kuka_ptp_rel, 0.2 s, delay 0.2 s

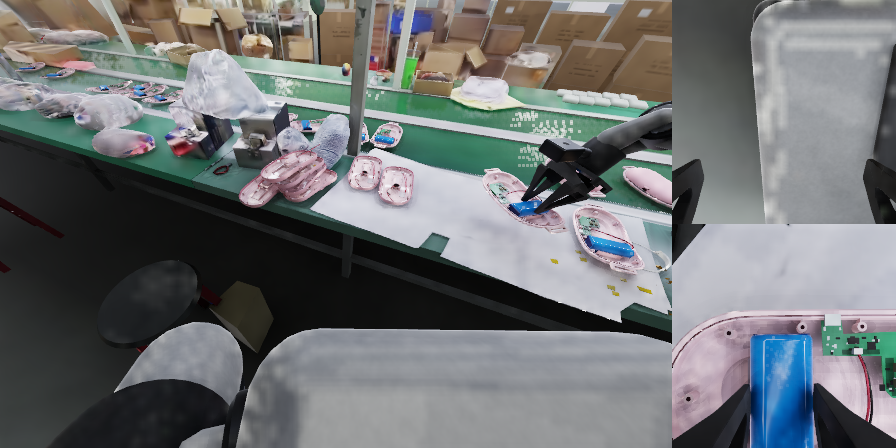R joints -59 84 -56 -91 26 -19 -83, 430 -339 94, -9 48 -88, 98 18 0, 34. L joints 48 16 0 -105 -1 52 -1, 146 200 -449, 5 2 -100, -2 -100 -2, 89. Torso joints 455. Base. Camera 61 62 413, 69 1 -72, 1 -100 0

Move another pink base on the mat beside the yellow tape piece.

R: PTP_REL {A1 -0.63, A2 3.08, A3 -2.11, A4 -0.99, A5 3.15, A6 6.70, A7 5.71}
R: GRIP(22.4)
